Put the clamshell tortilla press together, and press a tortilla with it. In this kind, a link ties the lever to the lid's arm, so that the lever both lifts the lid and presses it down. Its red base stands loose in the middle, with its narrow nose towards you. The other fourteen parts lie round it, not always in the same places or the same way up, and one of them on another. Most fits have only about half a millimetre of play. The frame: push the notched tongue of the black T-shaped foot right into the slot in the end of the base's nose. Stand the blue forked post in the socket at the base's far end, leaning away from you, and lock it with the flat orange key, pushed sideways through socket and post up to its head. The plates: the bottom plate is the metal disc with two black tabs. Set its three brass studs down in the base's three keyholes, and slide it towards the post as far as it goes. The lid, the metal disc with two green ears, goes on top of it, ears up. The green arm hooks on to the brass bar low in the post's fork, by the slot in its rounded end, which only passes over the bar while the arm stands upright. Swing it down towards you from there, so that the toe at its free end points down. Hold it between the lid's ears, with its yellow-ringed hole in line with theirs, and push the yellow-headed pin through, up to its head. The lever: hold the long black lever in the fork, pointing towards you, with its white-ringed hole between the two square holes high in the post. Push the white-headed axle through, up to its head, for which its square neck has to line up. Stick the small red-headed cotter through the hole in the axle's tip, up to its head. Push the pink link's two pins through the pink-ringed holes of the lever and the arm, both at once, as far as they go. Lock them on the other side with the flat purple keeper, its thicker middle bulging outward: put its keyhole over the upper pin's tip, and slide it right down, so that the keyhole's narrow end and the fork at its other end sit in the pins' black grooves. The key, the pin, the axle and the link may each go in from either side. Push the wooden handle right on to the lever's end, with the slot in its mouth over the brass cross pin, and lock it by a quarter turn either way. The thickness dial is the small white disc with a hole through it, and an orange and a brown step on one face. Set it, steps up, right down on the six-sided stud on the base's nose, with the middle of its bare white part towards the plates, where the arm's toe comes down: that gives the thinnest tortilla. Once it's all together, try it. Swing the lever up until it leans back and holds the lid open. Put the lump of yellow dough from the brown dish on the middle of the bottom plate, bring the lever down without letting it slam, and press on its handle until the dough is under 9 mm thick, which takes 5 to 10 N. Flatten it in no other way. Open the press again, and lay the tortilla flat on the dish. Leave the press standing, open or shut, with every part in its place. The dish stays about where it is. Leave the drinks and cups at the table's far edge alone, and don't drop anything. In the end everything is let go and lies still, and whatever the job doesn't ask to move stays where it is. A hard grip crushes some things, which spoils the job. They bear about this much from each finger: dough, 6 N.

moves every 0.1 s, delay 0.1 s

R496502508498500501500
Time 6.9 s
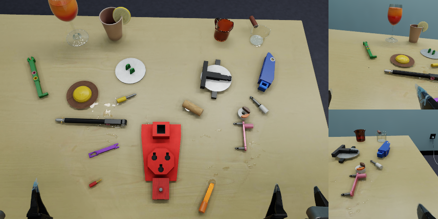C565 R576655275501513599599511498088 L421651273491509599599493510088

R491503516496500502500
R487500525495501503460
R485494532496502504460
R487491529498503504460
R487493530498503504478
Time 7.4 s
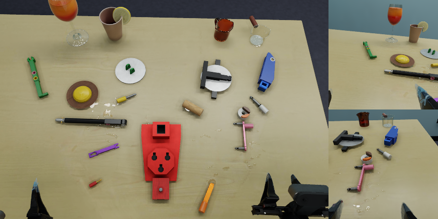C565 R570660283499527596599512498050 L421651273491509599599493510088

R485497532496503503490
R484499532495502503500
R484499532495502503500
R483501533494502503500
R483502531493502502500
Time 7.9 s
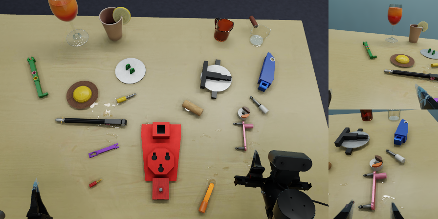C565 R561660298500537593599514494035 L421651273491509599599493510088

R484504530492503501500
R484506531491503500500
R485507530492502500500
R484507529492502500500
R483507530492502500500
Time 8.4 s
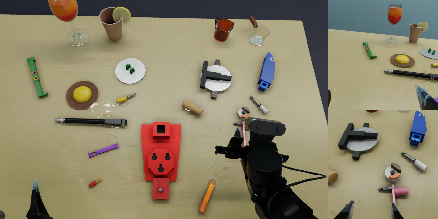C565 R552663312501548588599514491035 L421651273491509599599493510088

R484506529492502499500
R485506529492502498500
R484506530491503498500
R484506528492503498500
R485507528492502497500
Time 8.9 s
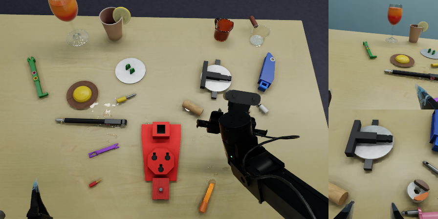C565 R543665327504559581599511488035 L421651273491509599599493510088

R486507528492502497500
R487506526493502497500
R492504515495502497500
R494503512496502497500
R494502513496502497500
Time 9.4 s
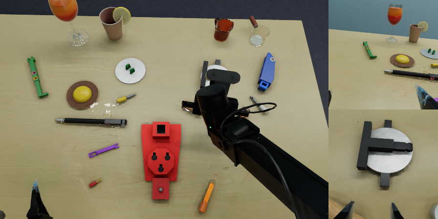C565 R535669338507566575599506485035 L421651273491509599599493510088

R494501513497502498500
R496502510497501498500
R497501508498501498500
R498500507
R498499506498502498500
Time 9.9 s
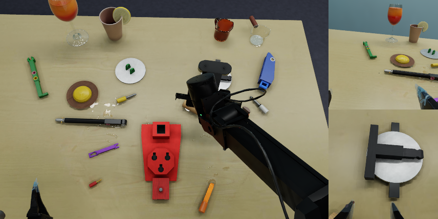C565 R532670344509569572599503485035 L421651273491509599599493510088

R498499506
R498500506
R499500505499501498500
R501499502
R502498500
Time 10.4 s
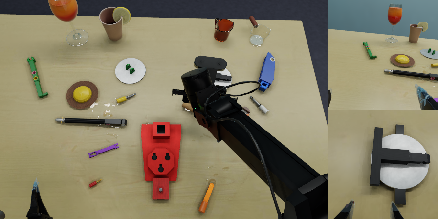C565 R530671347511571570599501484035 L421651273491509599599493510088

R502498500
R502498500
R502497500
R501497500
hold
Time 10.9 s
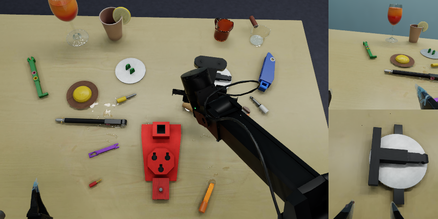C565 R530670347512571570599500483035 L421651273491509599599493510088

hold
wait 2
R502508511
R503516519
R503517516
R503516513
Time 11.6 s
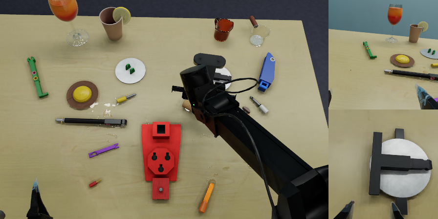C565 R531673350513570570598500482035 L421651273491509599599493510088

R500511514
R499511513
R500511510
R499506507
R498505506
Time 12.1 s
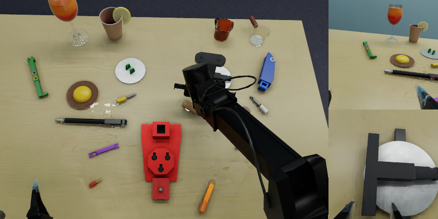C565 R532678355514570570598499482035 L421651273491509599599493510088

R498506506
R499507507
R500508507
R500507507
R499506506
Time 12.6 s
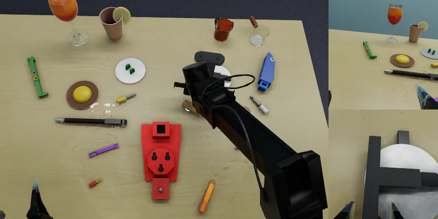C565 R532681358513570570598499482035 L421651273491509599599493510088

R499504503
R498502502
R498501501
R498501501
R498501501
R498502501
R499501501
